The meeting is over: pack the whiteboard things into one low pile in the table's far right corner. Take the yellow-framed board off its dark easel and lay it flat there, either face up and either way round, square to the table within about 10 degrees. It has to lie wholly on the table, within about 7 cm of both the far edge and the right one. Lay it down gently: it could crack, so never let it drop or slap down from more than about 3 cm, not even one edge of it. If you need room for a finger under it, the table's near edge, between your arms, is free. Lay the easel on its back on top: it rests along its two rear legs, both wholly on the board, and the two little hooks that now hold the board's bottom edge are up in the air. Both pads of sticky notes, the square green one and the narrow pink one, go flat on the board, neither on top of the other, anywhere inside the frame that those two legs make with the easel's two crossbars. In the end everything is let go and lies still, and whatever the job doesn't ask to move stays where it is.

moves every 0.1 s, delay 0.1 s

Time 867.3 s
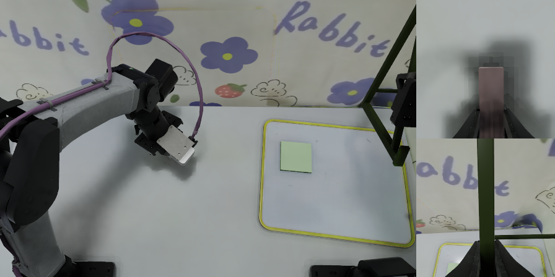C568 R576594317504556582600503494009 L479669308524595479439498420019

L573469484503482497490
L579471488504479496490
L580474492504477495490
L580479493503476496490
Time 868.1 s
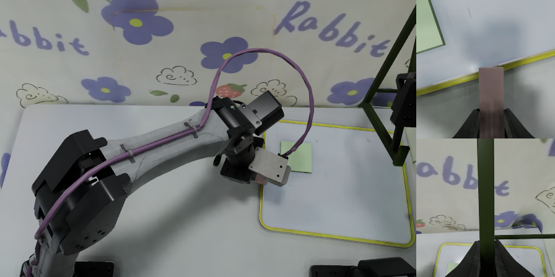C568 R576594317504556582600503494009 L528664291530595487465498406019

L570482494503477498490
L552489497503481499490
L537495499502484500490
L516503504502488501490
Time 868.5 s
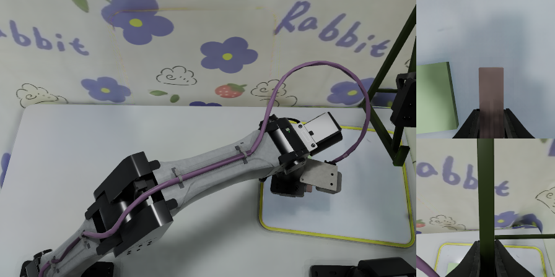C568 R576594317504556582600503494009 L550665286533594492479498402019

L507506508503492500490
L503498511504494499490
L504492511505496497490
L505492511505497496490
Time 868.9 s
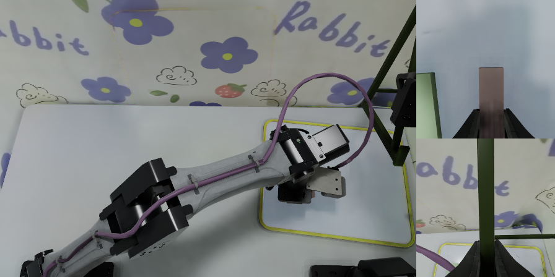C568 R576594317504556582600503494009 L550670285529595492485496401019

L505494511505498496490
L505495511505498497490
L507494511505499496490
L505497511505499497490
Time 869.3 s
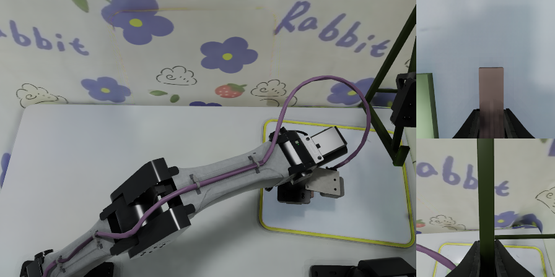C568 R576594317504556582600503494009 L550672285530595492486496401019

L504500511505499497490
L503499510505499498490
L502499509504499499490
L501499509504499499490
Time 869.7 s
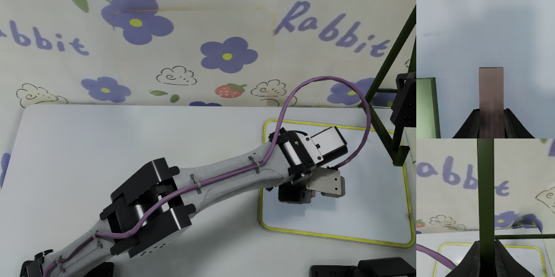C568 R576594317504556582600503494009 L551672285531595493486497401019

L501499509504499499490
L501499509504499499514
L501499509504499499513
L501499509504499499512
L502495507503499498500
L501495505
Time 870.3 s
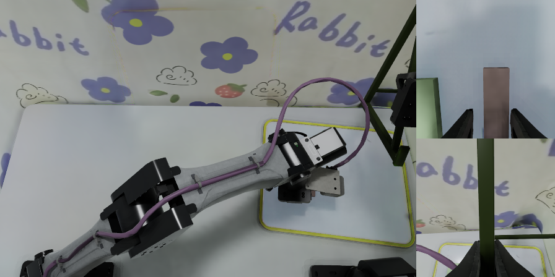C568 R576594317504556582600503494009 L551673287532595495486500401031

L500495503
L499495502
L499495501
L498495501
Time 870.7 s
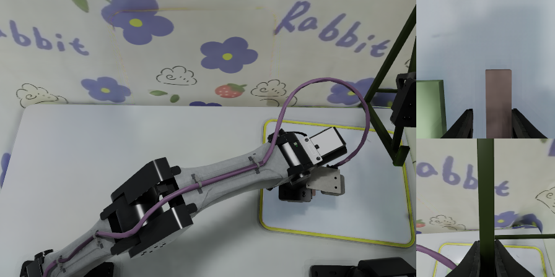C568 R576594317504556582600503494009 L552673287533594496486501401031

L498495501
L499495501
L499495501
L499495500
L499495499
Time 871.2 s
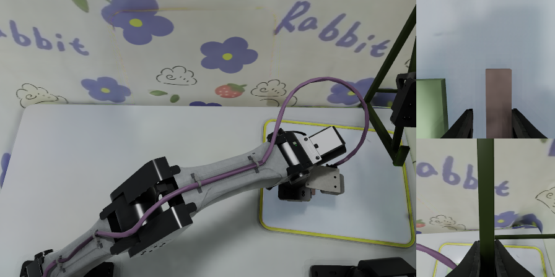C568 R576594317504556582600503494009 L551673288533594497487501401031

L500495498
L500495498
L501495499
L502495499
L502495499
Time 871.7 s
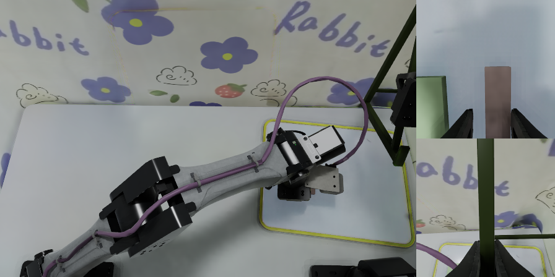C568 R576594317504556582600503494009 L551673288531595496487500401031

L503496500
L503496500
L503496500
L503496500
L503496500
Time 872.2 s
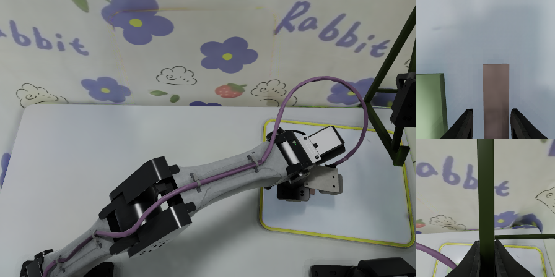C568 R576594317504556582600503494009 L551673288531595496487500401031

L503498500
L503499500
L502500500
L502500500
L501490499
L499481499
L491465499
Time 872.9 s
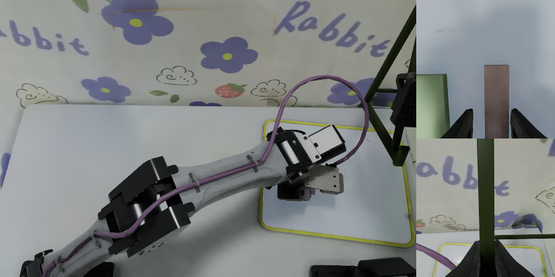C568 R576594317504556582600503494009 L551672288532595496487501401031

L485452500500499499500
L465450502500494498511
L446458504500488498511
R495507499495500501492 L426473505499483499517
